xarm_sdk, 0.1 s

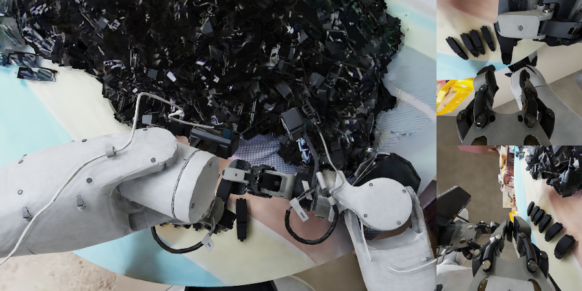R 356 -12 147, 37 91 -20, 6 -24 -97, 11. L 285 26 167, -12 -17 -98, -46 -86 21, 46. Camera 226 22 863, 24 -3 -97, -13 -99 0
right.set_servo_cartesian([355.6, -11.8, 147.3, -101.6, -8.2, -20.5])
right.set_gripper_position(80)
left.set_servo_cartesian([285.4, 26.1, 166.8, 167.9, 1.2, -28.3])
left.set_gripper_position(326)

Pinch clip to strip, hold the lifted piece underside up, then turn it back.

right.set_servo_cartesian([353.8, -11.1, 145.5, -104.2, -31.9, -14.0])
right.set_gripper_position(0)
left.set_servo_cartesian([274.8, 37.8, 178.3, 168.2, 0.9, -28.1])
left.set_gripper_position(325)
